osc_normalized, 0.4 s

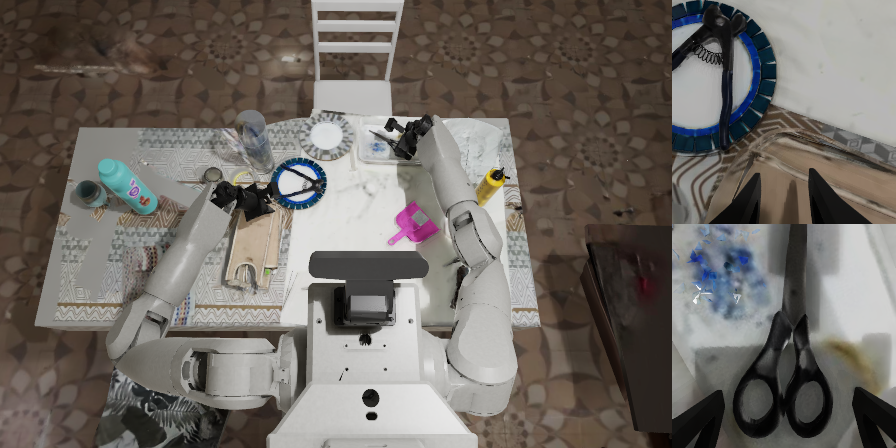R 788 -190 28, 25 25 -94, 88 -45 11, 78. L 502 257 122, 17 -52 -84, -96 -28 -2, 29. Camera -15 51 1409, 34 0 -94, 1 -100 1

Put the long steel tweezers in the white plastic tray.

[0.002, 0.004, 0.004, 0.000, 0.000, 0.000, -0.78, 0.000, 0.000, 0.000, 0.000, 0.000, 0.000, 0.32]
